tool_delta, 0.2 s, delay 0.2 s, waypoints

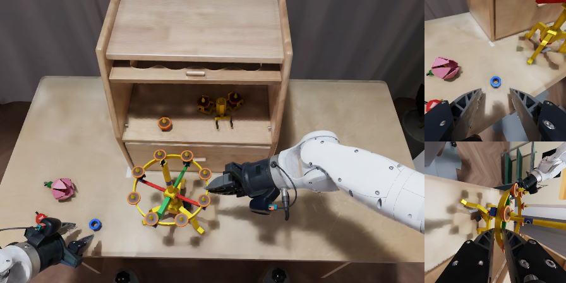R -6 700 299, -81 59 1, -59 -81 2, 13. L -324 806 227, 32 76 57, 88 -1 -48, 55. Camera 861, 0 85 52, 100 0 0

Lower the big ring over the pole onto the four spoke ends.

R501497502500501501487 L500500500500500500501
